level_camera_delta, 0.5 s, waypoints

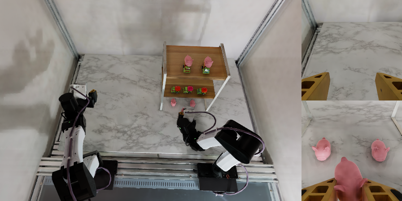R 211 921 420, 5 42 91, 100 -1 -5, 22. L -308 766 472, 5 36 93, 100 0 -5, 49. Camera 978, 2 88 48, 100 -2 0

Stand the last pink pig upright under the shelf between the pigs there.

R503525528501497501497 L500500500500500500501
